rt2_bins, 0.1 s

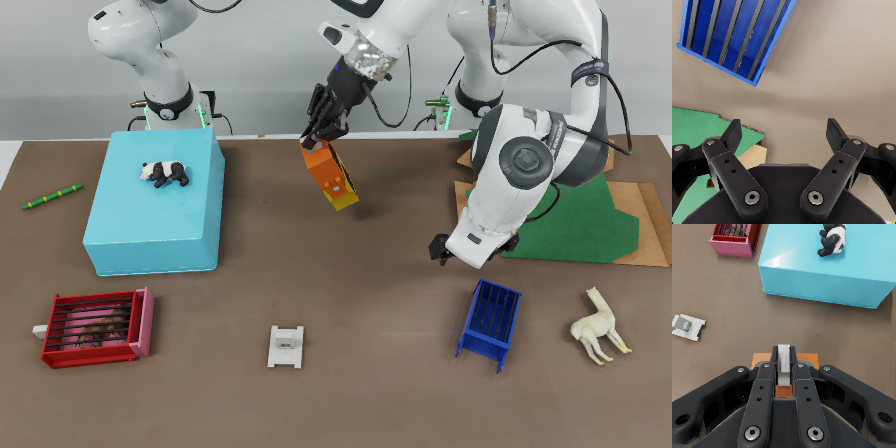R 390 -43 241, 19 -55 -81, -97 -23 -7, 13. L 557 248 88, -19 3 -98, 7 -100 -4, 87. Camera 1052 -30 889, -59 4 -81, 4 100 2

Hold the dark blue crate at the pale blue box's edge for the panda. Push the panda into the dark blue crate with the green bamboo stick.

0 136 122 129 125 126 135 254 133 130 127 131 127 120 0
